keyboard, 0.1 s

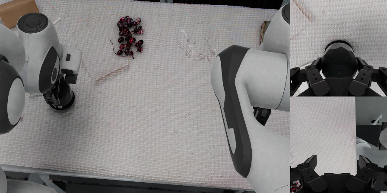R 253 917 434, -1 100 -2, -17 -2 -99, 85. L -252 1144 590, 0 100 0, -10 0 -100, 68. Camera 1222, 0 90 44, 100 0 0

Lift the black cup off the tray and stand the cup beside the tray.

L> d8 s1 x40
